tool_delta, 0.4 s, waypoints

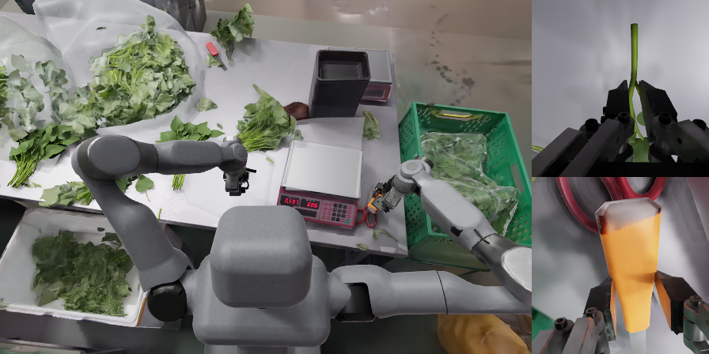R 434 1045 455, 2 98 19, -79 -10 61, 35. L -103 1048 521, 0 99 17, -100 0 0, 11. Camera 1095, 0 88 47, 100 0 0

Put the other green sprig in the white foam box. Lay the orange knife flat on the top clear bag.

R483522397499498495494 L524557474497503479494
